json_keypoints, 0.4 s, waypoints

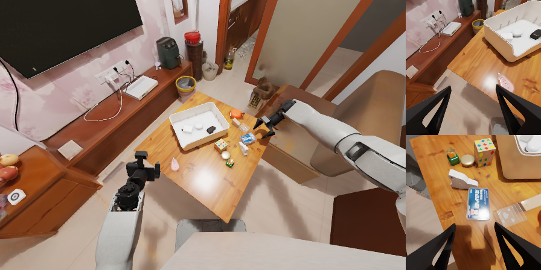R 622 -284 62, -29 60 -74, 90 43 -1, 76. L 402 322 137, 79 8 -60, -2 -99 -15, 89. Base. Head 0 57. Camera 160 62 753, 54 0 -84, -1 -100 0
{"right": {"points": [657.3, -356.3, 151.3, 578.5, -304.7, 62.7, 665.3, -263.8, 61.4]}, "left": {"points": [307.0, 312.6, 208.9, 401.4, 267.9, 128.5, 403.3, 375.7, 144.8]}, "base": [0.0, 0.0, 0.000], "head": [0.000, 0.994]}

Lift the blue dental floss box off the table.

{"right": {"points": [659.0, -356.2, 152.3, 581.1, -303.5, 63.3, 669.7, -262.9, 63.1]}, "left": {"points": [307.0, 312.6, 208.8, 401.4, 268.0, 128.3, 403.2, 375.8, 144.7]}, "base": [0.0, 0.2, 0.000]}
